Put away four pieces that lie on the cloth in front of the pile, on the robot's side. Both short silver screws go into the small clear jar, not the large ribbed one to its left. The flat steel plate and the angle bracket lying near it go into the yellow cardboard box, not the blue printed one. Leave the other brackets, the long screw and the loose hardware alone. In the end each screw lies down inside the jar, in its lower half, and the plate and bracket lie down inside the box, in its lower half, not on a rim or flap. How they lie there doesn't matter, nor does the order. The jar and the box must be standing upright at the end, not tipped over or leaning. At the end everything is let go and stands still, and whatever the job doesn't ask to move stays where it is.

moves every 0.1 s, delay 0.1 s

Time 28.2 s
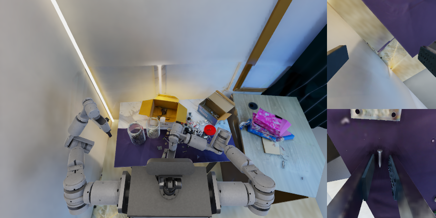C557 R514817353500600500525500597018e580746342 L401769382503600494575494434094e366732348

R499502499
R499502500
R500500500
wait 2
R500499500
R501498500
hold
R500500500500500500495
R500500500500500500495
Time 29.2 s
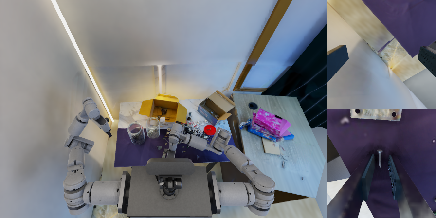C557 R514817353500600500525500597017e580746342 L401769382503600494575494434094e366732348

R500500500500500500495
R500500500500500500495
R500499500500500500495
R500500500500500500495
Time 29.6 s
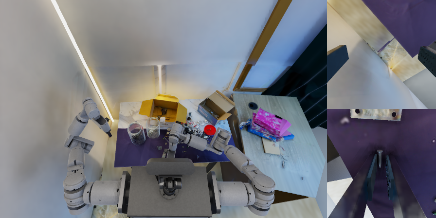C557 R514817353500600500525500597010e580746342 L401769382503600494575494434094e366732348

R500500500500500500495
R500500500500500500495
hold
hold
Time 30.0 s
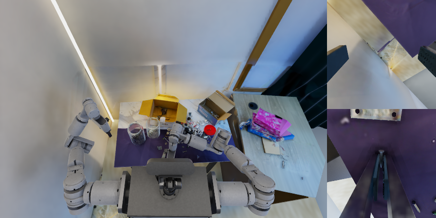C557 R514817353500600500525500597004e580746342 L401769382503600494575494434094e366732348

hold
R500500500500500500508
hold
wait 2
R500500500500500500509
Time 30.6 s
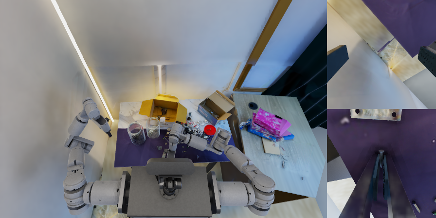C557 R514817353500600500525500597004e580746342 L401769382503600494575494434094e366732348

hold
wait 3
R500503500
R500504500
hold
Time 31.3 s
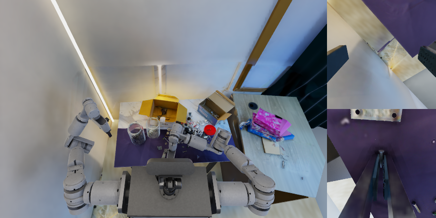C557 R514817353500600500525500597004e580746342 L401769382503600494575494434094e366732348

hold
hold
hold
hold
R500500500
hold
hold
R500499500
R501498500
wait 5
R500499500
R500497500
R500495500
R500493500
R499496500
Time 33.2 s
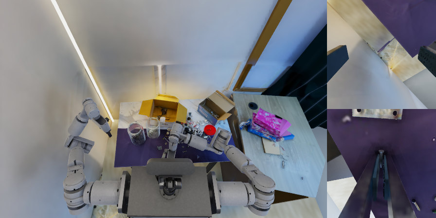C557 R514816352500600500524500597005e580746342 L401769382503600494575494434094e366732348

hold
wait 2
R500493501500500500506
R500486501
R498476503
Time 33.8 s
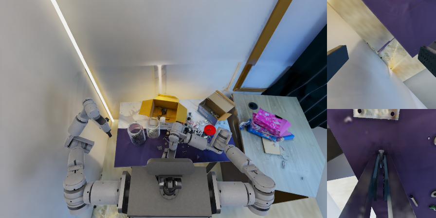C557 R515813353501600500525500597004e580744343 L401769382503600494575494434094e366732348

R496468506500501501500
R492465512500503502500
R489464516500503502500
R486467521500504502500
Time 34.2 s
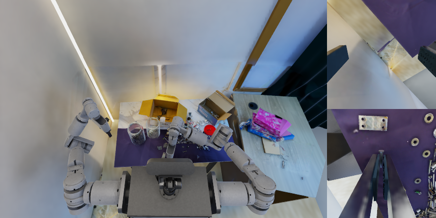C557 R512800356499600500528500596004e578737346 L401769382503600494575494434094e366732348

R484470524500505503500
R483472526501505504500
R482473528501506505500
R482473528502506506500
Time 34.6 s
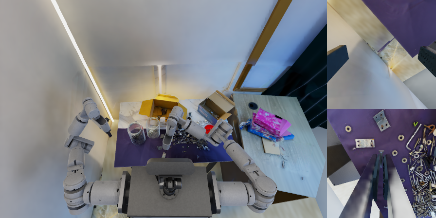C557 R506787367494600500535502594004e573727348 L401769382503600494575494434094e366732348

R482473528504506507500
R482474528505507508500
R483475529505507509500
R482477530506507511500e506488505
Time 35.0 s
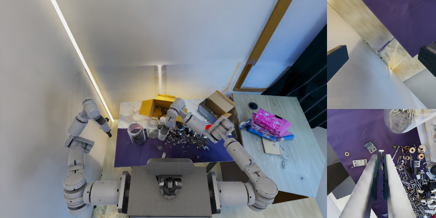C557 R498775379483598507543501590004e571720350 L401769382503600494575494434094e366732348

R480479531507507512500e508492505
R480487531507507511500
R480494530507507511500
R485498522505504509500
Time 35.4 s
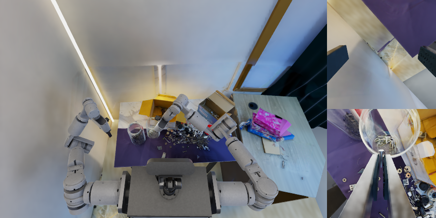C557 R489768393468592521553499585004e573718351 L401769382503600494575494434094e366732348

R490501514503502506500
R495501506502501502500
hold
hold
